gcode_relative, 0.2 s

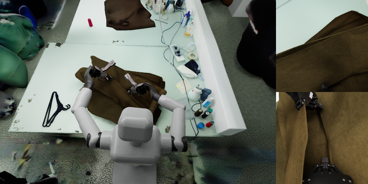R 522 130 121, 35 61 -71, 72 -66 -22, 0. L 623 257 149, 37 -39 -84, -74 -68 -1, 0. Camera -149 -1 1288, 49 1 -87, 5 -100 2

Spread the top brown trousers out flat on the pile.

T1 G91 G1 X0.0 Y-0.9 Z-5.2
T2 G91 G1 X-0.1 Y-0.4 Z0.2
